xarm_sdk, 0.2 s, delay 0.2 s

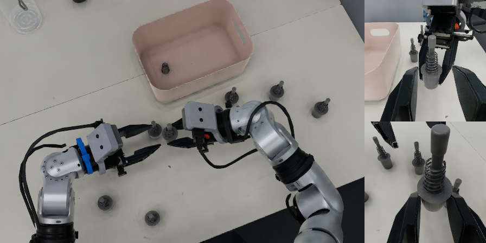R 314 -44 106, 22 85 -48, 97 -26 -2, 26. L 310 -2 154, 7 -98 -18, -100 -7 1, 35. Camera 73 17 954, 29 -10 -95, -32 -95 0
right.set_servo_cartesian([314.0, -44.1, 105.6, -177.2, -61.1, 72.5])
right.set_gripper_position(270)
left.set_servo_cartesian([309.9, -1.8, 154.2, 176.5, -79.7, -82.3])
left.set_gripper_position(366)

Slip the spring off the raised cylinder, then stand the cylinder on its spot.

right.set_servo_cartesian([314.0, -44.1, 110.8, -177.6, -61.6, 73.2])
right.set_gripper_position(129)
left.set_servo_cartesian([312.3, -4.7, 148.0, 173.8, -79.7, -81.8])
left.set_gripper_position(361)
